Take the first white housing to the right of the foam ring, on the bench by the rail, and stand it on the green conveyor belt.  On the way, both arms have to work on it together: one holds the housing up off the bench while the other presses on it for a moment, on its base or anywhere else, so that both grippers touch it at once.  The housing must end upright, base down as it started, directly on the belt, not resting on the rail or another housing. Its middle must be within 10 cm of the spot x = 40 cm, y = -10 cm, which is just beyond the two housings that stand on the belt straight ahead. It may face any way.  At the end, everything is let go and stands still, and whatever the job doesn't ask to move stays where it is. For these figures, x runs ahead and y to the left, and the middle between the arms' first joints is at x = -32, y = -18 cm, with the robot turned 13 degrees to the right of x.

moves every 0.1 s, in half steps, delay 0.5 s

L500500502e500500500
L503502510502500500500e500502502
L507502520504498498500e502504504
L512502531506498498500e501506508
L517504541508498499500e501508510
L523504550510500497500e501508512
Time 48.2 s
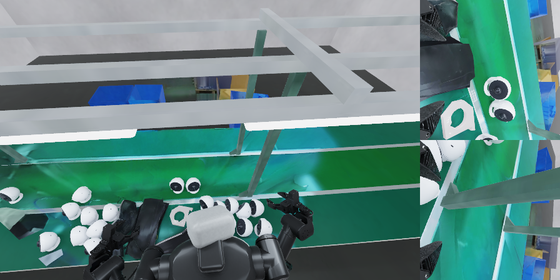C548 R599771370461558571589504545093e572762266 L383768328524559578595503469093e425750221

L528504556512500495500e503510516
L530504564512496495500e503512516
L537502571514496493500e505512518
L545500573515496491500e505512520
L547500575515494491500e505512522
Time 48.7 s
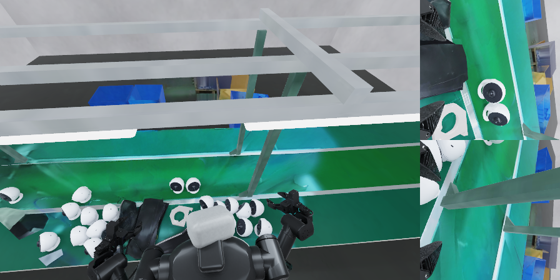C548 R599771370461558571589504545093e572762266 L386768337522553582596504471093e425751223

L555498578515494491500e505514522
L561496578515494489500e506514524
L565496578513492487500e506514526
L569496575511490485500e506514526
L575496571511492483500e506514526
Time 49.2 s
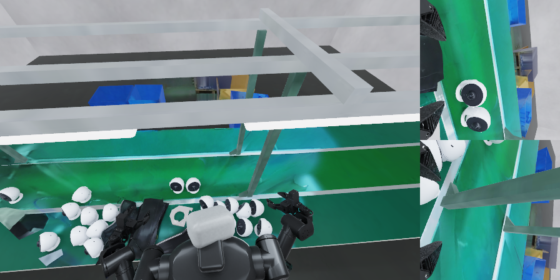C548 R599771370461558571589504545093e572762266 L394768355520541589597503477093e426754228

L580496567509492483500e508512529
L584500562505490482500e508512529
L591498556503490482500e510512529
L593502548501490480500e510510527
L596506540499490480500e510510527
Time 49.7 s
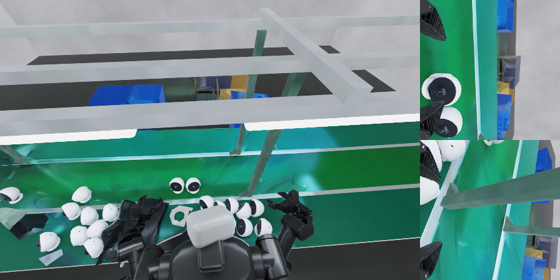C548 R599771370461558571589504545093e572762266 L409767374515528595599493486093e428757234

L598512531495490482500e510510525
L601514523493492484500e510508527
L603518513489494483500e510508527
L602522503487494485500e510508525
L603524495485494487500e508506525
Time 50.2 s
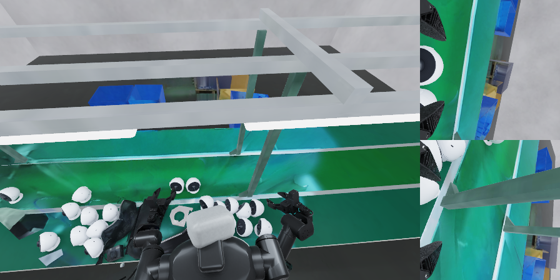C548 R599771370461558571589504545093e572762266 L429767387507524597597477499093e430760241

L603526485483496489500e508506525
L600526477483498491500e509506523
L594528468480498493500e509504521
L591532462478498495500e509504521
L585528458480500497500e509504521
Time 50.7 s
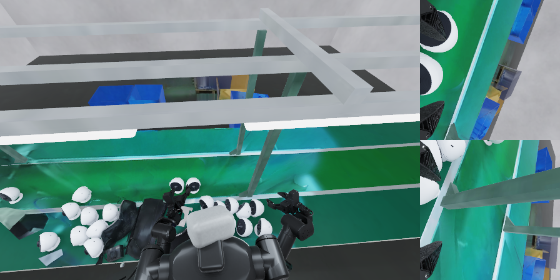C548 R599771370461558571589504545093e572762266 L452773389502534594593465511093e433762247

L579528451480502499500e507502516
L572528449480502501500e507502516
L564524448482502503500e507502516
L556522448482502505500e505502514
L549520449484502505500e505502514
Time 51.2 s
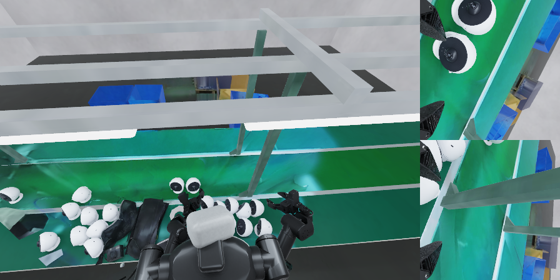C548 R599771370461558571589504545093e572762266 L474781381500551586590462522093e435763252

L541518455486504505500e503502510
L535516458488504505500e503500508
L526512464490502505500e504500506
L522510469492502503500e502500506
L515506479494502502500e500500504
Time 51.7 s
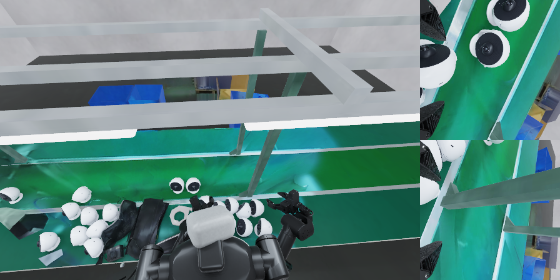C548 R599771370461558571589504545093e572762266 L488787367498565576591470528093e436764255

L507504488e500500502
L502502496e500500502
hold
hold
hold
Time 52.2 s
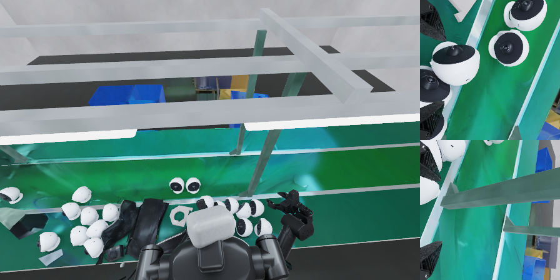C548 R599771370461558571589504545093e572762266 L495790358497572570593475529093e437764257

hold
L497510510500496500500e506500506
L494532534498488500500e521502515
L490556555498480500500e538502525
L486566565500474500500e544502529
L486562555500476500500e542500527
L494542536500486500500e531498520
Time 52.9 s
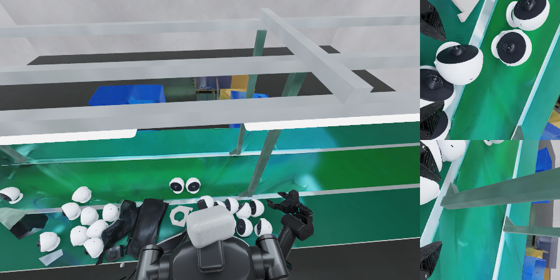C548 R599771370461558571589504545093e572762266 L494791358497572569592476530093e439764258

L499518516e513500509
L500502504
hold
hold
hold
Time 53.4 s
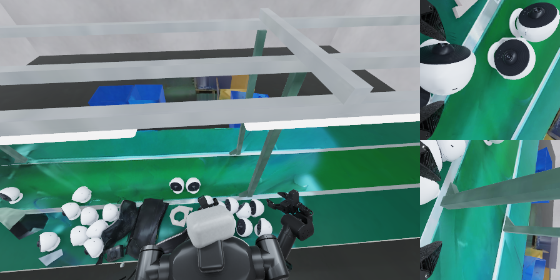C548 R599771370461558571589504545093e572762266 L492805371484572568586476546093e445764262

hold
R500500500500500500460 L500502506
R500500500500500500460 L499506508
R500500500500500500460e523492479 L499508508e478500527
R500500500500500500460e532490472 L500506506e472500532
R500502496498498498460 L497506508
R498502500500500500460 L500506506
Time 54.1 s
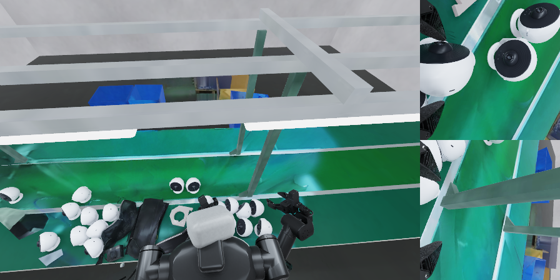C548 R599771370461558571589504545088e573762266 L491805372484572568585476546093e446764264

R498500502500500500468 L500508504
R500500502500500500483e538484468 L500506504e480498523
Re543482463 L500506504e476498526
R501504492 L498504506
L500508504
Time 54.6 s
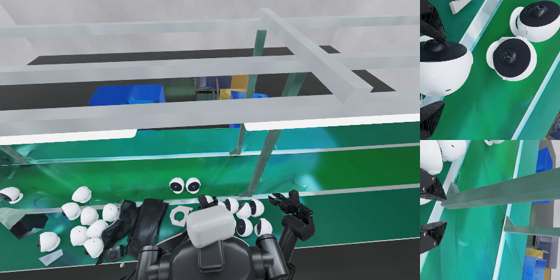C548 R600771369461559571589503545018e576761263 L491806374484572568585476546093e442764268

L498508504
Re525488480 L498508504e487498519
Re528486478 L498508506e485496521
L498506506
L500504502
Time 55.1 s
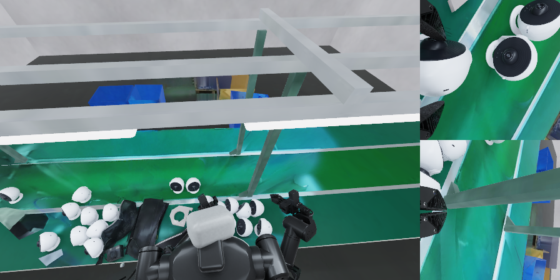C548 R600771369462559571589503546000e580759260 L491807375484572568585475546093e440764271

hold
L500502498500500502460
L500504498500500502460
L502502500500500500460
L504502500500502500460
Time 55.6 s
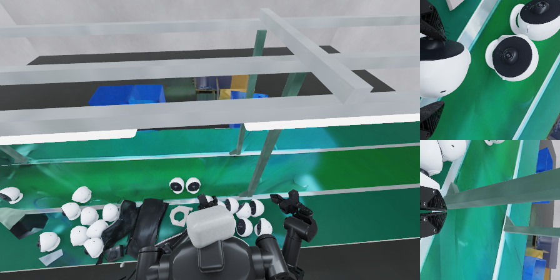C548 R599771369461559571589503545000e583758258 L491808376484572568585475546093e438763274

L504502500500502500460
L504502500500502500460
L504502498
L504502498
hold
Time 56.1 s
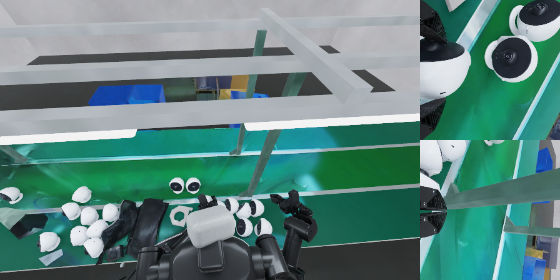C548 R599771369461559571589503545000e583757257 L490808376483572568585476547085e438763274

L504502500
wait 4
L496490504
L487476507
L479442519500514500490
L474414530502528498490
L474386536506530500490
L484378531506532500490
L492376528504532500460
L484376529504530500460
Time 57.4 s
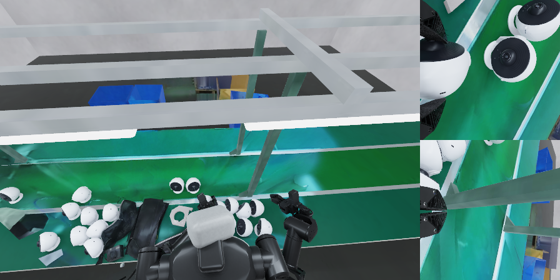C548 R599771369461559571589503545000e583757257 L489805376487574566588477542085e434762276

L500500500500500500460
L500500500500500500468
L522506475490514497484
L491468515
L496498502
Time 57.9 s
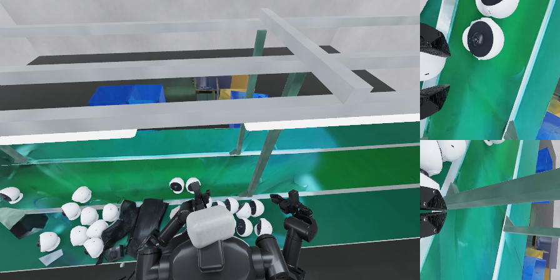C548 R599771369461559571589503545000e583757257 L487777381509574567596475514032e421757286

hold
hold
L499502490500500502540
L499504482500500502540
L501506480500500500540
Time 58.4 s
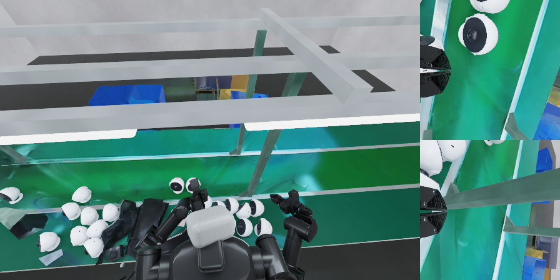C548 R599771369461559571589503545000e583757257 L487777382510574567596475514000e419756289

L501506482500500500540
L501506482500500500540
L501504484500500500540
L499504486500500500530
L499504488500498500517
L499504488500498500507
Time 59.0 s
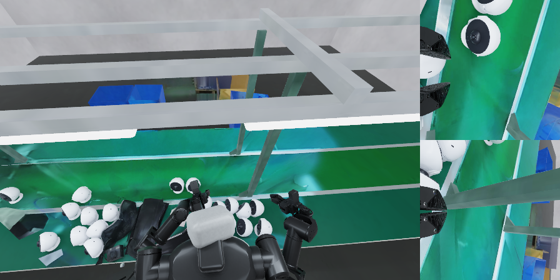C548 R599771369461559571589503545000e583757257 L487778378510574567596475513048e419756287

L501504488
L501504490
L501504492
L499502492
L499502492
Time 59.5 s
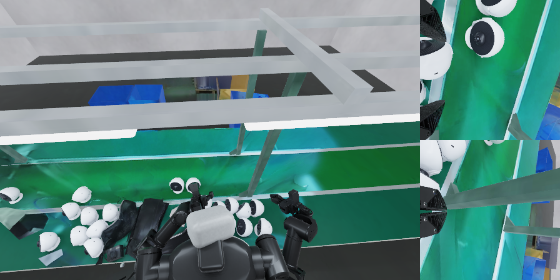C548 R599771369461559571589503545000e583757257 L487779375509574567596475514092e418757284

L499502492
L501502490
L501502490
L501504492
L499504492
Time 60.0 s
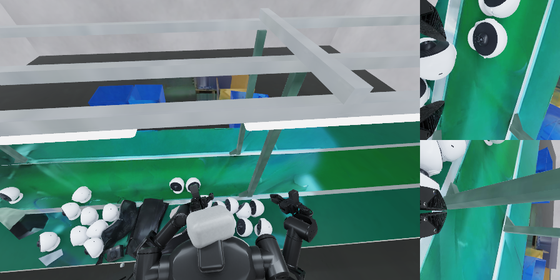C548 R599771369461559571589503545000e583757257 L487780373509574567596475514092e418758282

L499502492
L501502492
L500500496
hold
hold
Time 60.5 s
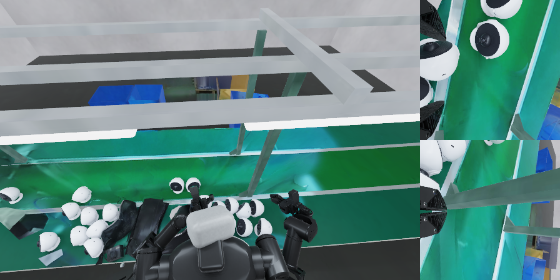C548 R599771369461559571589503545000e583757257 L487780371509574567596475514092e417758281

hold
L500516504500496500500e504502496
L501556512498486498500e519510485
L505602512496476500500e538518472
L510624505498474502500e548520467
L514612493502480504500e544518467
L513576487500490504500e532512476
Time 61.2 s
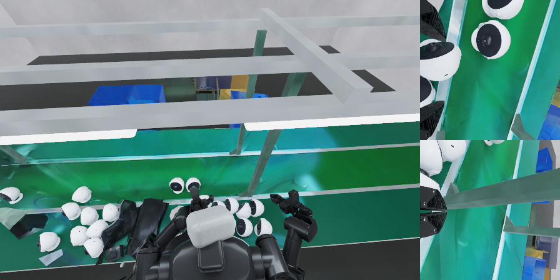C548 R599771369461559571589503545000e583757257 L487781371508573568596475515092e419759279

L511534489e515504489
L502508498
hold
hold
hold
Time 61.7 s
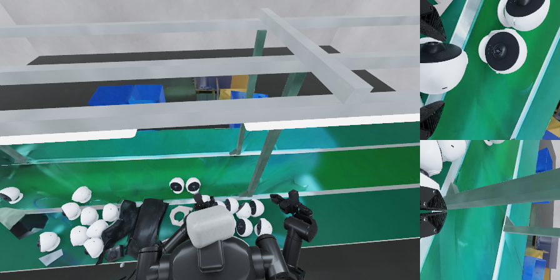C548 R599771369461559571589503545000e583757257 L488804373495572569592476532092e426762274

L500506504
L500508506
L499506508502498500500
L499504510
L502506506
L502506506
L502504506
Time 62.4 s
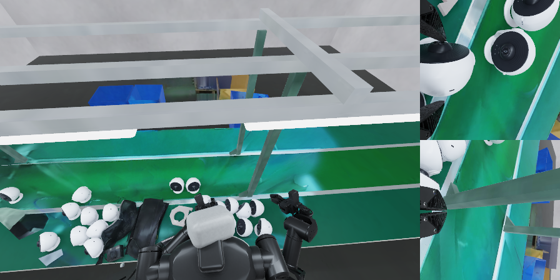C548 R599771369461559571589503545000e583757257 L488806373495573569592476532092e427762273

L502502504
L500502506
L500504506e495496514
L500504506e493496516
L500504506
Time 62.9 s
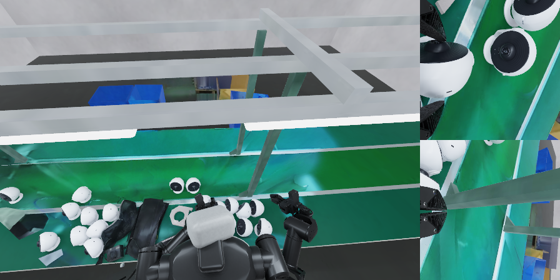C548 R599771369461559571589503545000e583757257 L488807375494572569591476533092e428762273

L500506506
L500506506
L500504506
L502502504
hold
